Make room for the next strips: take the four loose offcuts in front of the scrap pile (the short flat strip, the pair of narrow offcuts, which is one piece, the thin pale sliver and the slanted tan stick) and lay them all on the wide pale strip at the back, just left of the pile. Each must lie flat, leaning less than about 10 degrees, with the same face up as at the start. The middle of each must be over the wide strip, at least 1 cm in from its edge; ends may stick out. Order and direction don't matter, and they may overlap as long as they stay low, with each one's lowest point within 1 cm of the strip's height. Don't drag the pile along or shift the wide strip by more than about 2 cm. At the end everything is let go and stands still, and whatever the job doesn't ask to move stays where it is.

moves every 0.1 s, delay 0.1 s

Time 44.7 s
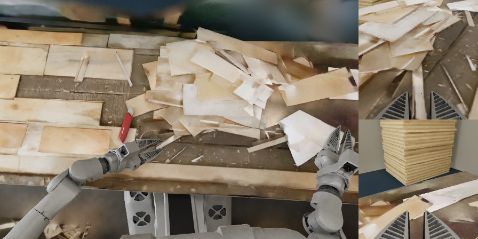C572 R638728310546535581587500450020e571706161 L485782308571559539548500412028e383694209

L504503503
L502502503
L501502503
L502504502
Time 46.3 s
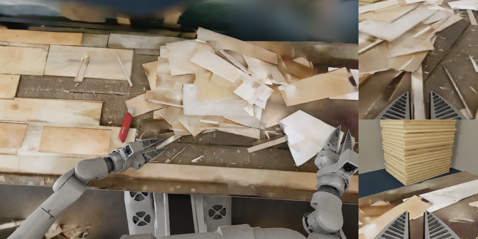C572 R638728310546535581587500450020e571706161 L488785309571558539548500413027e385698211

L498502501500500500495
L499503501500500500495
L500502500500500500491
L500502499500500500491
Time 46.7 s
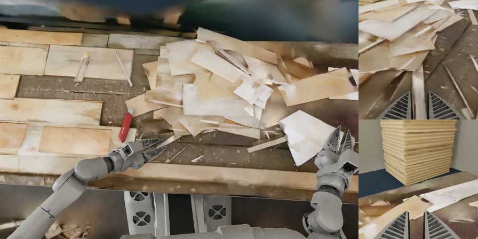C572 R638728310546535581587500450020e571706161 L488785309571558540549500413020e385698211

L500502500500500500491
L500502500500500500493
L500502499500500500495
L500502499500500500495
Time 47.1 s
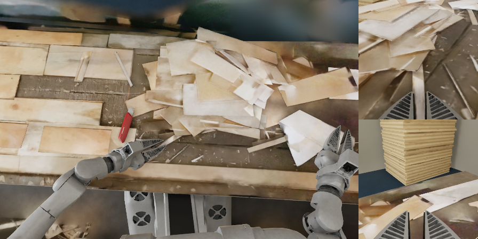C572 R638728310546535581587500450020e571706161 L488785309571558540549500413015e385698211

L500502499500500500505
L500502499
L500502499
L500502499
L498499498498500502507
L497496497497500505500
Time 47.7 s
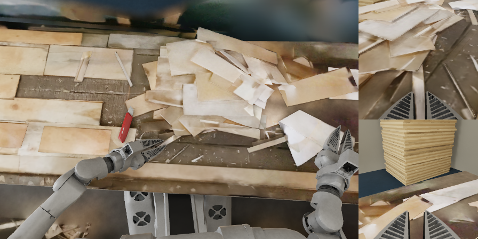C572 R638728310546535581587500450020e571706161 L488785309571558540549500413015e385698211

L492494495496500506500
L489493494497500506500
L485495490496500506500
L484497486496501506500
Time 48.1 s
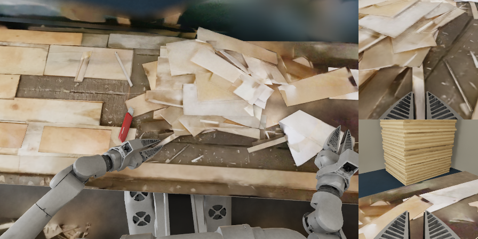C572 R638728310546535581587500450020e571706161 L485782308566564538549501413015e383693212

L481498483496501505500
L482499481497501503500e499490482
L490502483497501501500e501499484
L495487487501500494500
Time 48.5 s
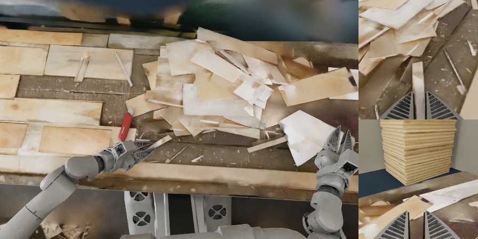C572 R638728310546535581587500450020e571706161 L477780305562570536548502413015e381686209

L494467492505500489500
L498480489503500491500
L502498491500500496500
L502501497
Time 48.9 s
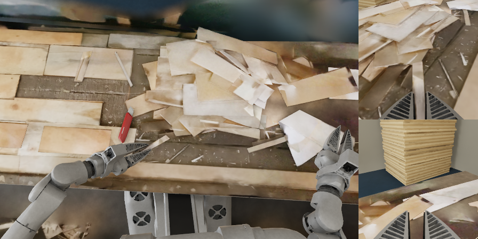C572 R638728310546535581587500450020e571706161 L474772302568563538549501413015e383686197

L502500498
L501499498
L501499498
hold
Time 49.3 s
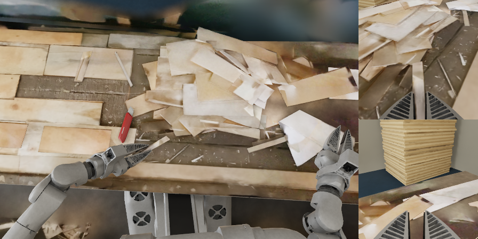C572 R638728310546535581587500450020e571706161 L475772301568562538549500413015e383686197

hold
hold
L495500507500498500500
L490501514500496500500
L483500524500493500500
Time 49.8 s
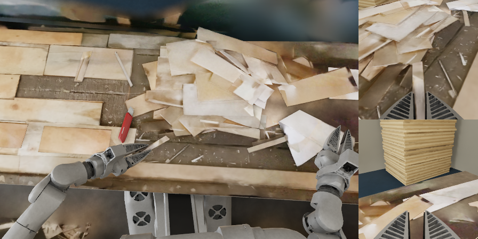C572 R638728310546535581587500450020e571706161 L474772303568562539550500413015e383686197

L479501529500491500500
L477500531500491500500
L477499531500491500500
L477499532500491500500
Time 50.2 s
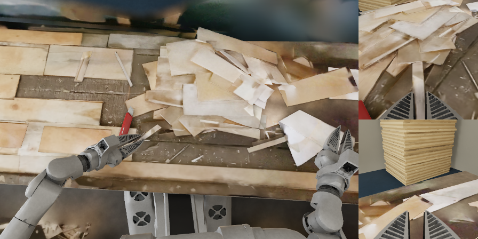C572 R638728310546535581587500450020e571706161 L466772313563562546559500419015e383688199

L477499532500491500500
L477499532500491500500
L477499532500491500500
L477499532500491500500
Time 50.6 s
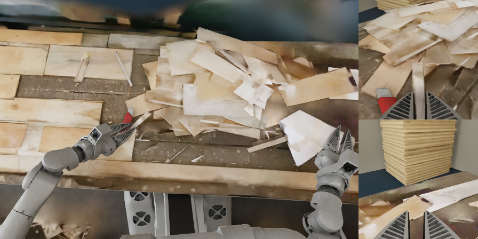C572 R638728310546535581587500450020e571706161 L459772324558562552567500425015e383690202

L477498532501491500500
L477498531501491500500e503513510
L477499531500491500500
L477499532500491500500
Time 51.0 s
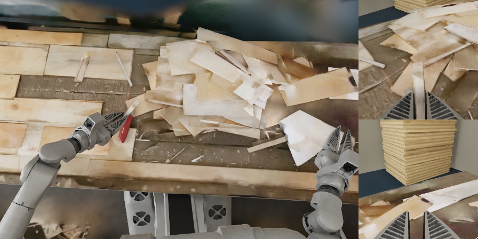C572 R638728310546535581587500450020e571706161 L450772335552562559575500434015e384694206

L477497533501491500500
L477497532501491500500
L477498531500491499500
L477498531500491499500
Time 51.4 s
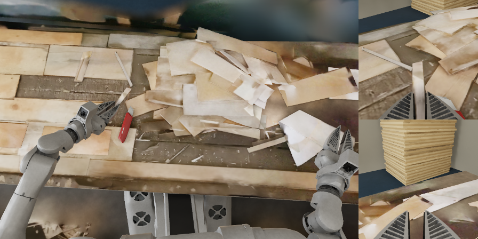C572 R638728310546535581587500450020e571706161 L440772349544562566583501444015e385698212

L477498532501491500500
L478498532501492500500
L477498532500492500500
L476497532500491500500
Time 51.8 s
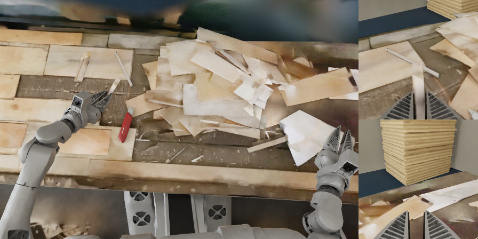C572 R638728310546535581587500450020e571706161 L433773359537561570588501453015e386702217

L477497532501491500500e508513519
L479499531501491499500e509514519
L479501531500491499500
L478502531500491500500
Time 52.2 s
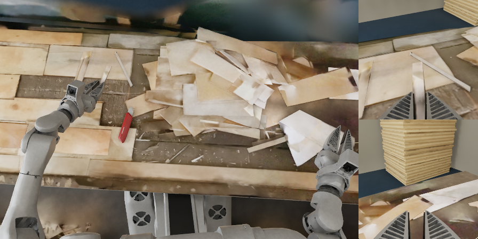C572 R638728310546535581587500450020e571706161 L423773372528561574594500465015e389706226

L477503532501491501500
L486502520501495500500
L489505516500496500500
L489508516500496500500
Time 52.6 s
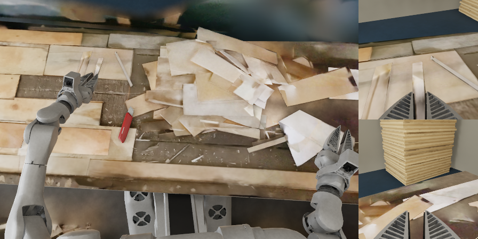C572 R638728310546535581587500450020e571706161 L416775381521561577596501474015e391709232

L489508517501496500500
L493503512501497500500
L496505509
L496507507500498500500
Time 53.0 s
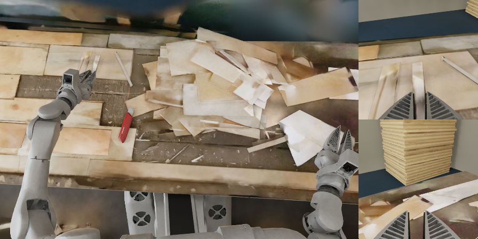C572 R638728310546535581587500450020e571706161 L412779386517561578598500478015e393711237

L496507507
L497505506
L498504505501499500500
L499503505
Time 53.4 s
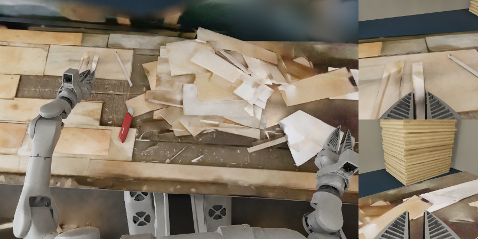C572 R638728310546535581587500450020e571706161 L410781388516560578598500480015e394711239

L499504504500499500500
L498504504
L499504504
L499502503
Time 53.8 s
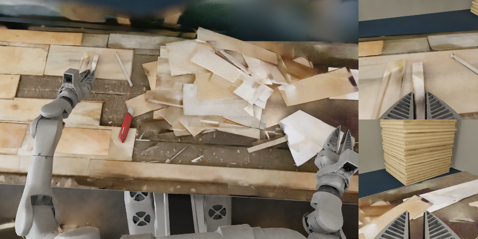C572 R638728310546535581587500450020e571706161 L410783389515560578598500481015e395712240

L501499502
L502499502
L502499502
L502499501
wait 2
L501500500500499500515
